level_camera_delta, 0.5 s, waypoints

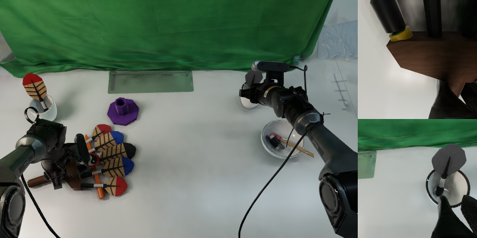R 244 704 517, -5 75 66, 100 7 -1, 23. L -338 806 295, -25 96 -9, 35 0 -94, 22. Camera 824, 1 86 51, 100 -2 0

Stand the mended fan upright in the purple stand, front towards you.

R500500500500500500501 L520461509511493492478
